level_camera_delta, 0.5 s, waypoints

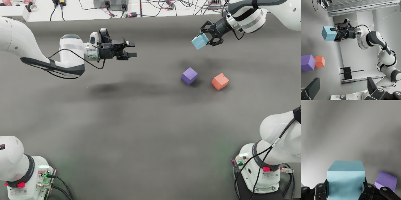R 276 863 796, -64 77 3, 61 53 -59, 53. L -72 776 658, 100 -1 4, -1 -99 -13, 85. Camera 1033, 0 89 45, 100 0 0

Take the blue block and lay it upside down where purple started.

R586532523494503464459 L485501504485498500500
